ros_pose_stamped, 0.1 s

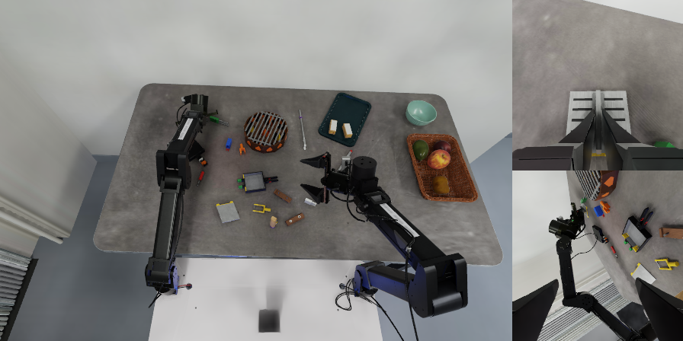R 307 -114 192, 46 81 -36, -49 -11 -86, 87. L 676 295 15, 65 26 -71, 35 -94 -2, 5. Camera -126 47 979, 49 -1 -87, 1 -100 2
right_pose: {position: {x: 0.3070, y: -0.1138, z: 0.1923}, orientation: {x: -0.743, y: 0.357, z: -0.036, w: 0.564}}
right_gripper: {position: 0.0870}
left_pose: {position: {x: 0.6755, y: 0.2952, z: 0.0152}, orientation: {x: -0.910, y: -0.161, z: -0.373, w: 0.076}}
left_gripper: {position: 0.0047}

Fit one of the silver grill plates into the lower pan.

right_pose: {position: {x: 0.3070, y: -0.1138, z: 0.1922}, orientation: {x: -0.743, y: 0.358, z: -0.036, w: 0.564}}
right_gripper: {position: 0.0876}
left_pose: {position: {x: 0.6760, y: 0.2933, z: 0.0197}, orientation: {x: -0.911, y: -0.158, z: -0.374, w: 0.075}}
left_gripper: {position: 0.0000}
